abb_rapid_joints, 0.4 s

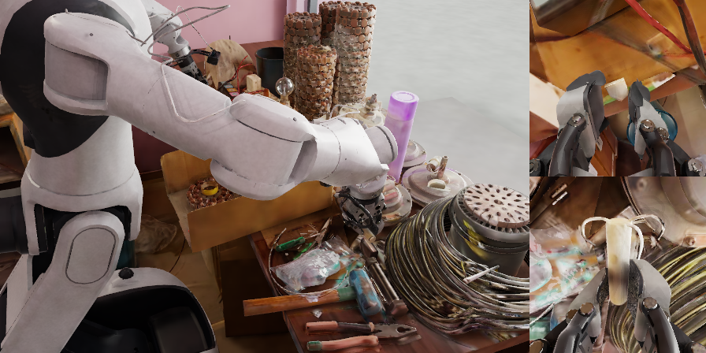R joints -6 -35 -13 -80 -55 -41 29, 487 -317 63, 23 16 -96, 97 -4 23, 17. L joints 26 -20 6 -48 20 -42 -14, 394 602 46, 35 -18 -92, -45 -89 0, 20. Camera -19 -911 720, 33 75 -57, 91 -41 -1
T_ROB_R: MoveAbsJ [-6.1,-34.7,-12.9,-79.9,-55.2,-41.2,28.6], vmax, fine, tool0;
T_ROB_R: g_MoveTo 17.1;
T_ROB_L: MoveAbsJ [26.5,-20.5,6.5,-48.3,19.9,-42.2,-14.1], vmax, fine, tool0;
T_ROB_L: g_MoveTo 19.9;

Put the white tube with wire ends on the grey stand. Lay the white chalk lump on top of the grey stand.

T_ROB_R: MoveAbsJ [-2.7,-30.4,-11.9,-89.2,-49.7,-41.3,36.5], vmax, fine, tool0;
T_ROB_R: g_MoveTo 0.0;
T_ROB_L: MoveAbsJ [20.9,-13.4,4.4,-57.4,17.5,-42.5,-22.3], vmax, fine, tool0;
T_ROB_L: g_MoveTo 0.0;
